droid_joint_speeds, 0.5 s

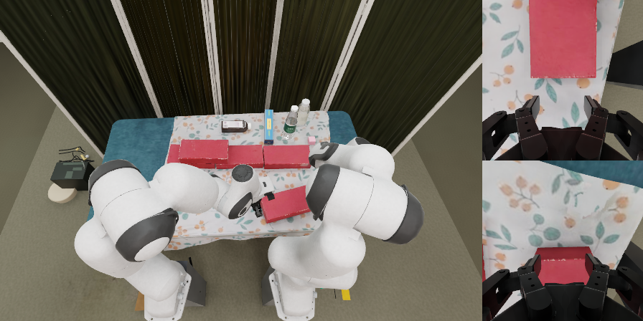R joints -16 -4 -11 -153 14 141 -8, 348 -401 97, -5 21 -98, -97 -25 0, 60. L joints -34 1 -20 -155 -16 165 -8, 271 -113 98, 5 -19 -98, -97 -25 0, 59. Camera -142 -38 1136, 53 -1 -85, -1 -100 0

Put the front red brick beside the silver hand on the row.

[0.01, 0.36, 0.05, 0.02, 0.28, 0.31, -0.25, 0.30, -0.05, 0.41, 0.08, 0.04, 0.21, 0.36, -0.13, 0.30]
